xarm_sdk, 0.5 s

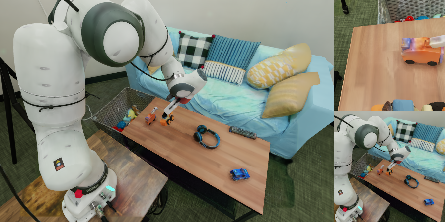R 482 -20 170, -16 47 -87, 99 5 -16, 75. Camera 3 -359 820, 56 40 -73, 58 -82 0
arm.set_servo_cartesian([482.3, -19.8, 169.9, -169.7, -28.2, 88.2])
arm.set_gripper_position(709)

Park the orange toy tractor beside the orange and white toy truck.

arm.set_servo_cartesian([495.4, 35.6, 110.3, -175.2, -47.2, 85.7])
arm.set_gripper_position(326)
